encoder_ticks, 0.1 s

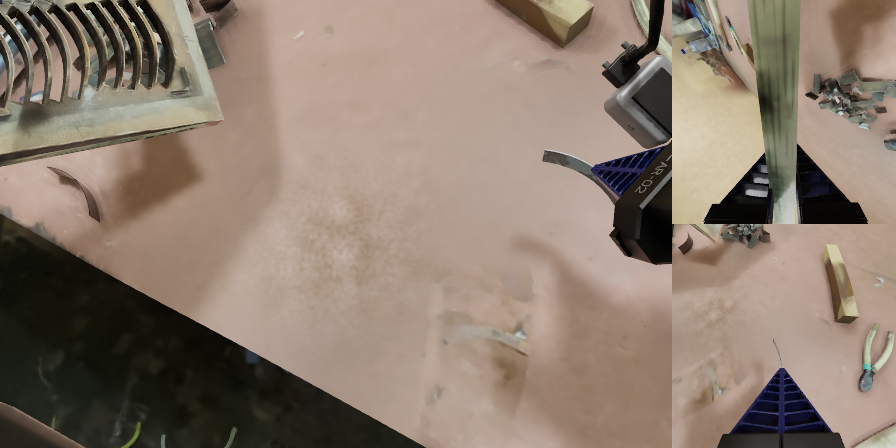R joints 85 -136 -100 -92 -136 55 -141, 459 -157 123, 23 67 -70, 95 -33 0, 2. L joints 61 85 80 -113 135 50 -118, 385 365 229, 67 -47 -58, -19 65 -74, 20. Camera 203 -162 698, 22 31 -93, 41 -89 -20
3011,501,916,997,496,2674,440,2,2740,3011,2958,758,3582,2617,705,20

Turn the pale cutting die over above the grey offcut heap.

3011,501,916,997,496,2674,440,0,2671,2871,2763,661,3701,2534,851,0
